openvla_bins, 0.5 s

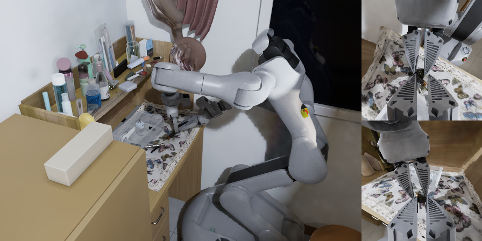R 2 32 1762, -84 44 33, 3 -56 83, 28. L -26 37 1752, 11 73 68, 14 66 -74, 36. Camera 1090, 0 -83 -56

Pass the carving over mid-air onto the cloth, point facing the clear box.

128 128 128 128 128 128 51 129 129 129 128 128 127 50
